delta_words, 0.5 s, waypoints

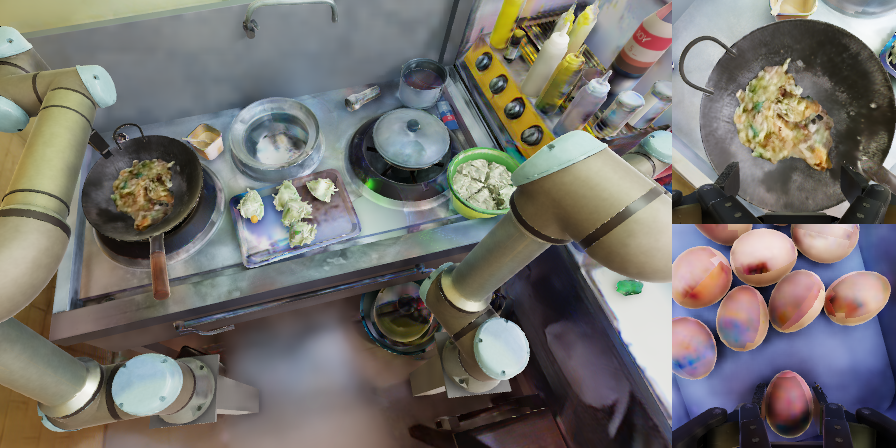R 689 951 521, 0 100 0, -11 0 -99, 41. L -636 760 626, 1 100 0, 83 0 -56, 87. Camera 1051, -2 88 47, 100 2 0

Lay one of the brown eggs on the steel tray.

R up 70 ccw 1 close 40 L down 1 away 1 tipaway 0 open 1
